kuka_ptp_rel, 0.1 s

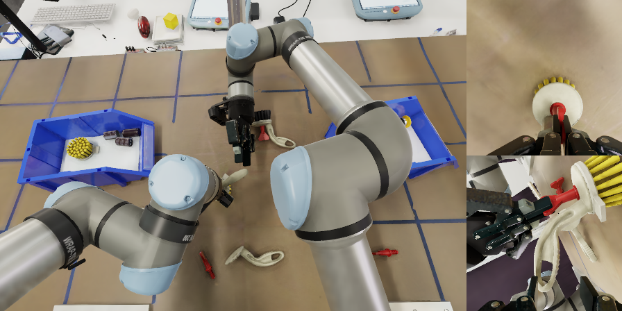R joints 107 -22 32 -19 -73 -62, 463 -9 128, -99 1 -15, 13 -43 -89, 45. L joints -114 -96 -128 -33 94 196, 399 69 98, 24 -4 -97, 62 77 12, 5. Camera 227 -10 687, 41 4 -91, -2 -100 -6

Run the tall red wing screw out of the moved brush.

R: PTP_REL {A1 -0.05, A2 -0.18, A3 0.22, A4 -0.35, A5 -0.18, A6 -0.25}
R: GRIP(44.2)
L: PTP_REL {A1 -0.74, A2 -0.42, A3 2.23, A4 -4.29, A5 -0.70, A6 -4.23}
L: GRIP(0.0)
